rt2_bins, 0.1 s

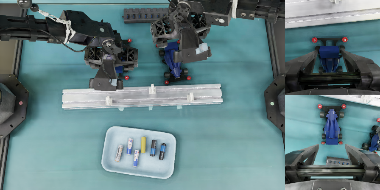R 168 -87 127, 1 0 -100, -20 98 0, 64. L 123 98 44, 0 1 -100, 5 100 1, 58. Camera -180 9 792, 27 0 -96, 0 -100 0

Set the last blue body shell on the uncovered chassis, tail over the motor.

0 128 128 128 128 128 128 2 128 127 131 128 128 128 1
